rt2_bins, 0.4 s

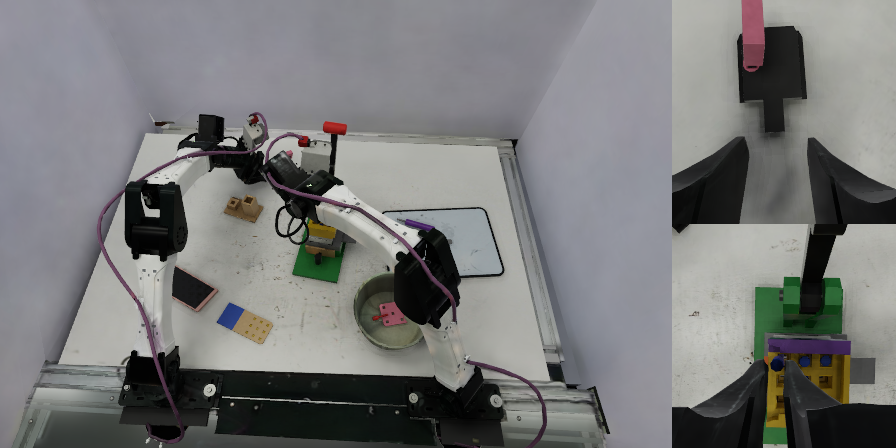R 402 12 162, 74 -11 -66, -15 -99 -1, 9. L 582 174 52, 42 -71 -56, -86 -52 1, 40. Camera -152 -48 935, 54 1 -84, 3 -100 1

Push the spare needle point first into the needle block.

0 129 128 123 128 128 128 255 128 128 128 128 128 128 144
